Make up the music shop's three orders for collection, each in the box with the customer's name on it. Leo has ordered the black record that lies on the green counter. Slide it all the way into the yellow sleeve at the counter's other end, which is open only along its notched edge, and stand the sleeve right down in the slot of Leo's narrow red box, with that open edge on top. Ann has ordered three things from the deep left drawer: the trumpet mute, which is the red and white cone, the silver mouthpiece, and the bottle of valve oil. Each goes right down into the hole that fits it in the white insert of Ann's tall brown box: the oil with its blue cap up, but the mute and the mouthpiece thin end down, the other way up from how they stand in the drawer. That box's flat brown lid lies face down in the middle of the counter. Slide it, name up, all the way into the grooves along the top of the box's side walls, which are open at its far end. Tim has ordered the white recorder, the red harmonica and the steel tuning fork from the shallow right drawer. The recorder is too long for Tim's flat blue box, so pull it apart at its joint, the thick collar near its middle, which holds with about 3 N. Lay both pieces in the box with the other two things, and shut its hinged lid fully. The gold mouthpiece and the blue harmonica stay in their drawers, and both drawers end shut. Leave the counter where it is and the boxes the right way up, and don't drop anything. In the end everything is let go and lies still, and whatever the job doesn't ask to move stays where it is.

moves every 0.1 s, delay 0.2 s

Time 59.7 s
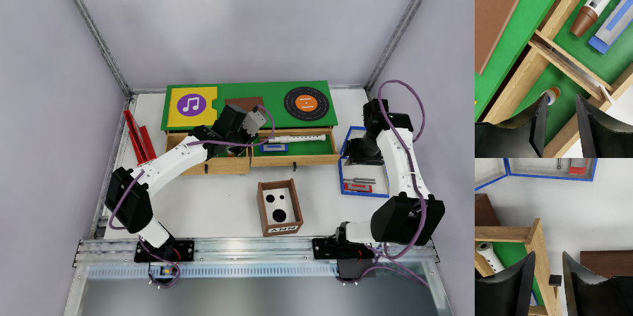C560 R588695362514598516494517402031 L504696382547570554559520422032

R476489512502503498500 L532489504506520498500
R476492515503502498500 L531491503505520499500
R476494518504502499500 L531492502505520499500
R469495524505500499500 L534492503505522499500
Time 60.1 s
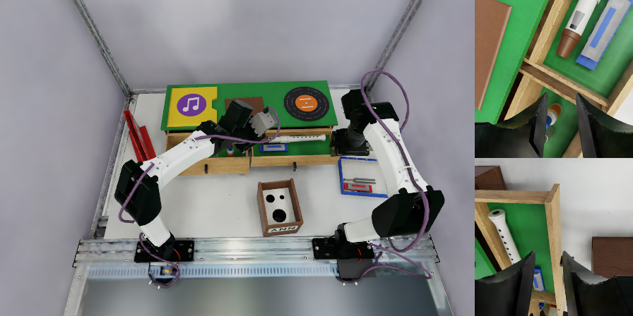C560 R578692368515597519496520402031 L510697384554570547545523414032

R473496522505500499500 L529494500504520499500
R474500525505500499500 L529497500504520500500
R475502528506500499500 L530499500503521500500
R474504531506499499500 L531499502503522500500
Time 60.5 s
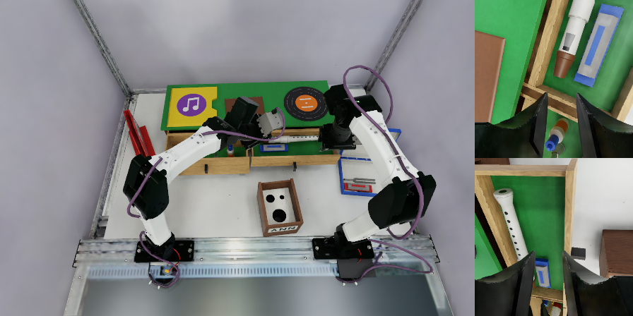C560 R569693374515597521499521402031 L516697386560569541532527409032

R477504527506499500500 L527500499502519500500
R482504524505500500500 L523501497501517500500
R487503520505501500500 L519500496501515500500
R489503519505500500500 L519498497501513499500
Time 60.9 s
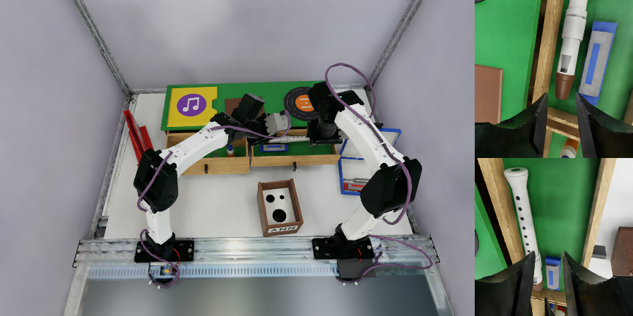C560 R562697381516596522501522402031 L522700389563569534519529406032

R490503516504500500500 L517499496501512499500
R492501513504500500500 L515499495500511499500
R492499511504500500500 L514497495500510499500
R492498510504500500500 L514496495500509498500
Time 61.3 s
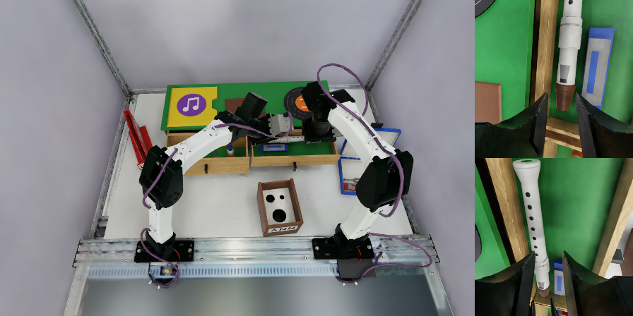C560 R559701386517596522502522403031 L525701390565570531512531406032

R492498510504500500500 L514496495500509498500
R493498510504500500500 L513497495500508498500
R494498509504500500500 L513497495500508498500
R495496507504500500500 L512497494499507498500
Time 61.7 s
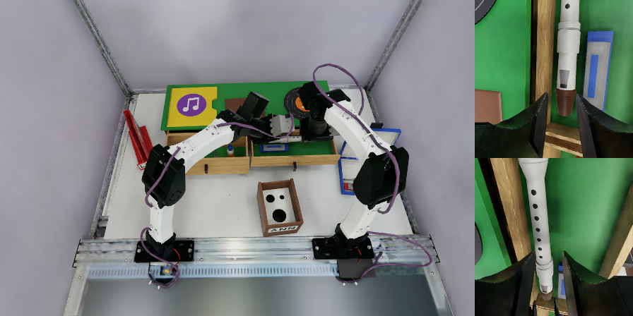C560 R558702388517596523502523403031 L526701391565570529508531405032

R495494506504500500500 L511495494499507498500
R496493504503500500500 L510494494499506498500
R496493503503500501500 L510494493499506498500
R497493503 L509495493499505498500
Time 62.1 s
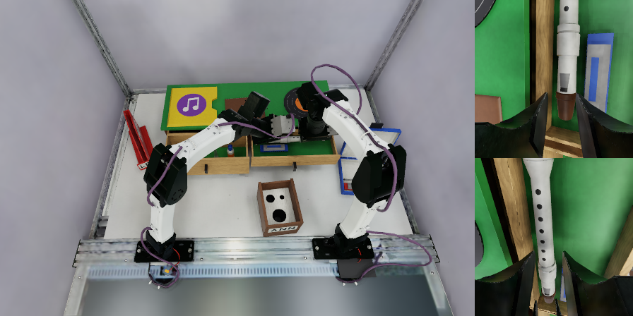C560 R558703389517596524503524403031 L527702391566570528506532405032

R497494502 L508496494499505498500
R497494502 L506498495499503499500
R497494501 L503500497
R499495501
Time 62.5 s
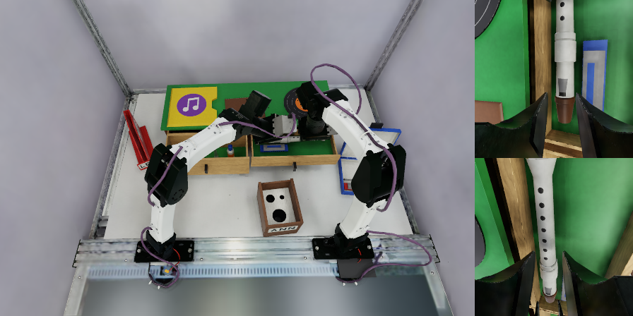C560 R557703389517596524503524403031 L529701390568569525503531405032

R500496500
R501496500
R501496500
R501497500
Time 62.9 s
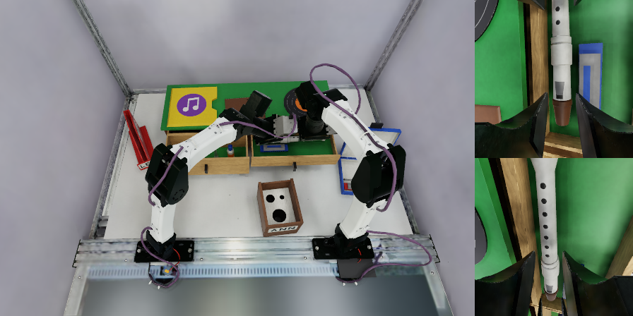C560 R556702390516595525503525403031 L529701389568569524502530405032

R501497500
R501497499
R501497499
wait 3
R501502500
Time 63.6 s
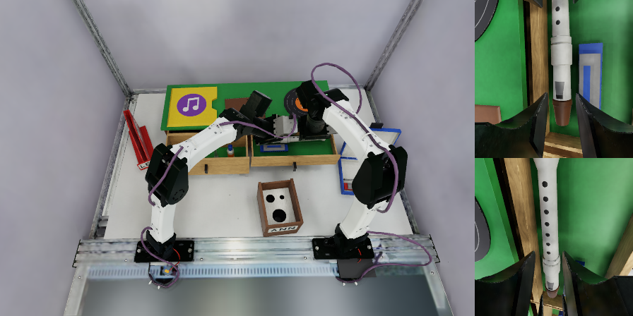C560 R556701390516595526502526404031 L529701389568569524502530405032

R501502500
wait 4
R499507502498500499500 L501505502
R498512503496499498500 L502509504499498501500
R498512503496499498500 L502509504
R498516504495499498500 L502512505
R498518502494499497500 L502510505499498500500
R498517502495498498500 L502508505
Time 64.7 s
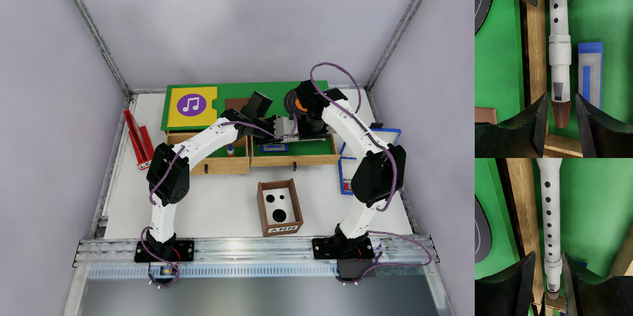C560 R556703391517595525503525403031 L529704389567571523502529404032

R498514502496499498500 L502508505
R498513501496499498500 L501509505499498501500
R498514501495499498500 L500509505
R498517502495499498500 L500509505498498501500
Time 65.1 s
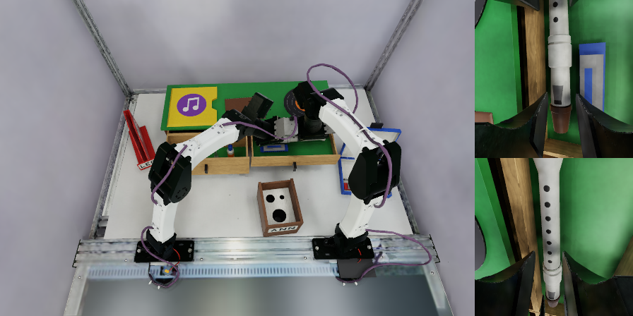C560 R556705391518596523503523403031 L530705390567571523502529404032

R498517501495499498500 L500508506
R499514500495499498500 L500505505
R499510499496499499500 L499502505
R499509499497499499500 L499500504
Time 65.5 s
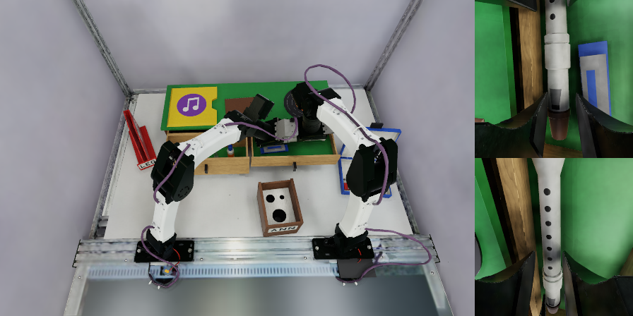C560 R556708392519596521503521402031 L530708390565572522502528404032

R499507499497499499500 L499500504
R499507499497499499500 L499500504
R499507499497499499500 L499500504
R499507498497499499500 L499500504
R500505498 L500499503
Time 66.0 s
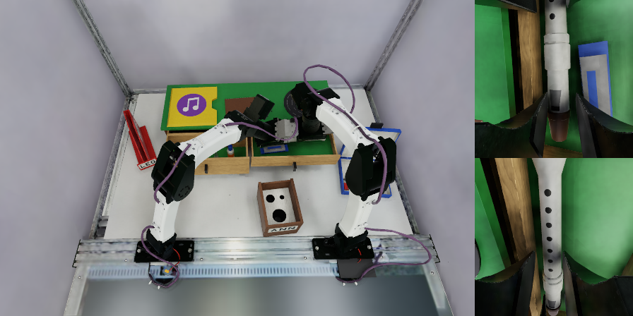C560 R556708392519596520503520402031 L530708390565572522502528404032

R500502498 L500499502
R500500498
hold
hold
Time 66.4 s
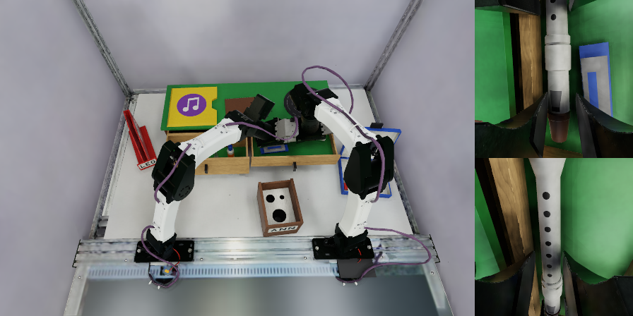C560 R556710392520596519503518402031 L530708391566572522503527404032

R499500499500499500495 L500499501500500500495
R499500500500499500495 L500500501500500500495
R499500499500500500493 L500499501500500500493
R500500499500500500493 L499500500500500500493
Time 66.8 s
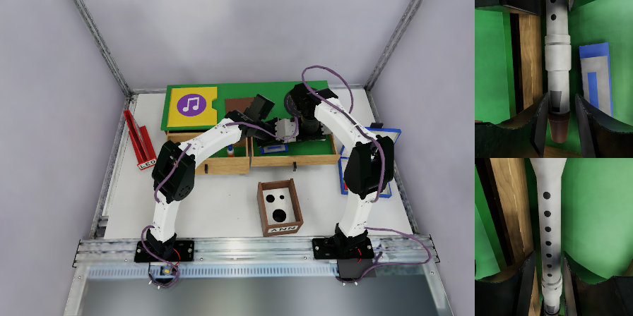C560 R556710392520596519504518402027 L531708391566572522503527404028

R499500500500500500493 L499500500500500500493
R499500500500500500493 L499501499500500500493
R499500500500500500493 L499501499500500500495
R499500500500500500495 L500501499500500500495
